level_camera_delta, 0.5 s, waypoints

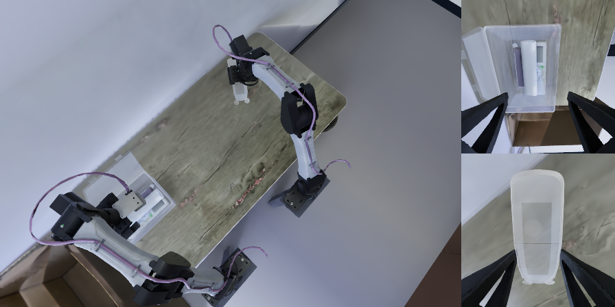R 38 888 584, -16 93 32, 97 10 22, 61. L -334 792 9, 10 99 10, 70 0 -72, 89. Camera 990, 0 96 27, 100 0 0

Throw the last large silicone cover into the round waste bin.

R689493623518530500496 L500500500500500500501
